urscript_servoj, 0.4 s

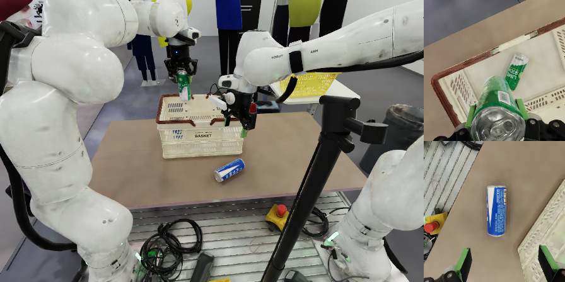R joints 47 -12 -1 -126 11 116 -79, 318 -22 208, -10 13 -99, 84 54 -1, 88. L joints -30 5 6 -93 2 108 -8, 584 163 310, 16 -5 -99, -27 -96 1, 54. Camera -304 133 674, 77 -9 -63, -10 -99 1
servoj([0.8208, -0.2011, -0.0222, -2.1932, 0.1855, 2.0259, -1.3706]) # right
rq_move(0) # right
servoj([-0.5158, 0.0821, 0.1124, -1.6280, 0.0262, 1.8802, -0.1322]) # left
rq_move(99) # left

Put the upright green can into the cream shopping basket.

servoj([0.8306, -0.1634, -0.0033, -2.4325, 0.2356, 2.3199, -1.3761]) # right
servoj([-0.5149, 0.0767, 0.1135, -1.6291, 0.0316, 1.8816, -0.1357]) # left
rq_move(215) # left
